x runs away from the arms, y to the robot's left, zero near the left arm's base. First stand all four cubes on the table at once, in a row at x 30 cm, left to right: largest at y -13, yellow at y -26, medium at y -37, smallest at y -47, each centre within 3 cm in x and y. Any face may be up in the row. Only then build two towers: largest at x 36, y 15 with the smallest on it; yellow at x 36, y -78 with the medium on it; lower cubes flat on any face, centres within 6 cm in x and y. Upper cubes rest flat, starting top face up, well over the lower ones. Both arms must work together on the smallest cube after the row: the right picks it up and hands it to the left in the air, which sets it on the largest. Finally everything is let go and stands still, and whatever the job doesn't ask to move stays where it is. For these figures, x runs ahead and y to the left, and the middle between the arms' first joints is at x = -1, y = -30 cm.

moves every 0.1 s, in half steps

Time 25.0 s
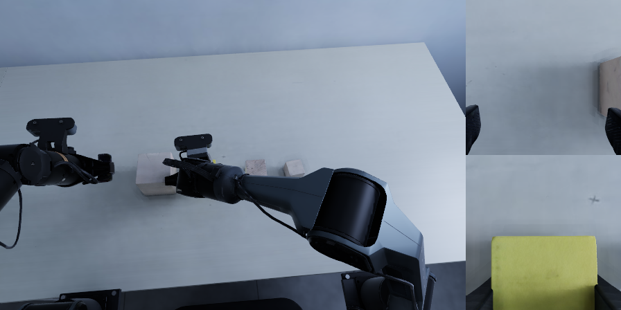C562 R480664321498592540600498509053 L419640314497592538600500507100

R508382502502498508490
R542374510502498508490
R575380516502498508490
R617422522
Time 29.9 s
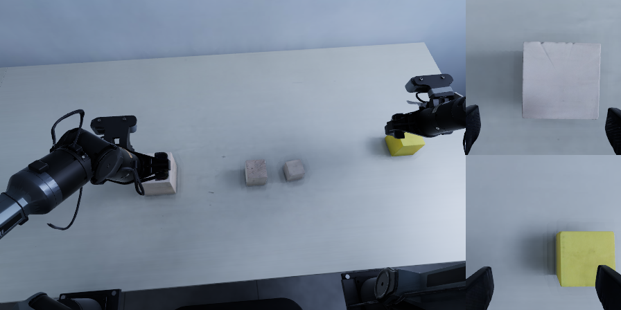C562 R597645343496592538600501509082 L448642314499595531600499508100

R356504451492502500496 L538508494494498504500
R360506455494504498500 L514506495496500504500
R364504459 L500506494496500504500
R364504461498506498500 L498506494496500506500
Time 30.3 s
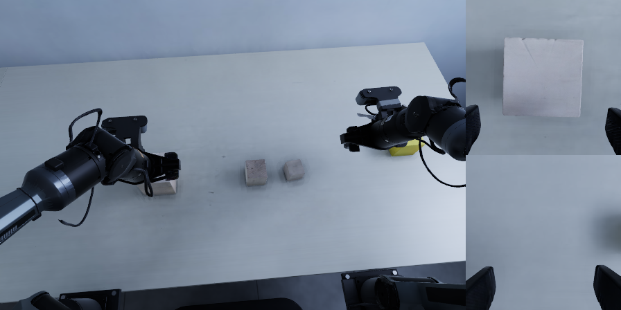C562 R571647335496594533599501510079 L451642314499595530600498509100

R366504463500506498500 L498506496496500506500
R366502463500506498500 L498506496496500506500
R366502463500506498500 L498504498
R364502463498506498500 L498502498
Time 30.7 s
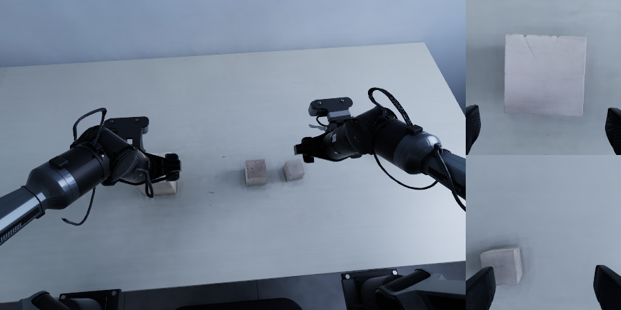C562 R546648329497595532600500510079 L451643313497596528600501509100

R366506463496506498500
R366506465496506496500
R375504470496504496500
R387502472498504496500
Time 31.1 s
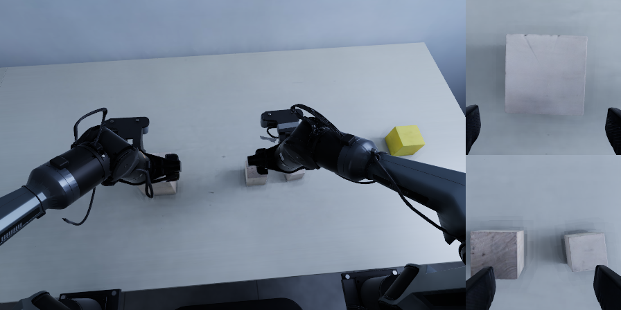C562 R522650322497595530600500509079 L451643313496596528600501509100

R415502478
R437500485
R468498494
R490496501
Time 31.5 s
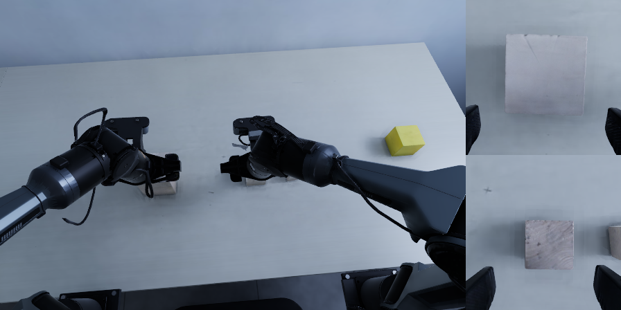C562 R511651319497596529600500509079 L451643313496596528600501509100

R506496504
R508496504
R508496506
R506496504
